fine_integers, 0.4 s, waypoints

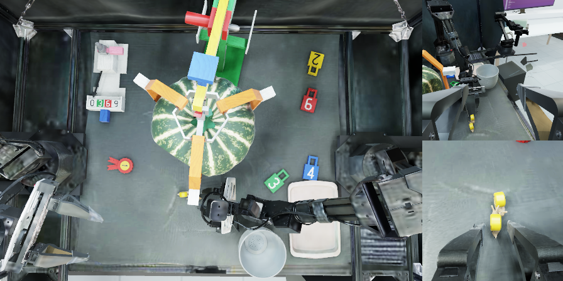R -101 32 26, 9 84 -54, 100 -10 1, 28. L -131 214 343, -33 -91 -26, -94 34 0, 62. Camera 0 -2 853, 9 0 -100, 1 -100 0
-10061,3216,2583,-16998,-15533,-9438,2756,-13109,21442,34302,11013,-15750,8428,6211

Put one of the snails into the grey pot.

-10146,3514,1910,-16907,-15541,-9466,2729,-13751,21142,34203,10814,-15929,8462,6088
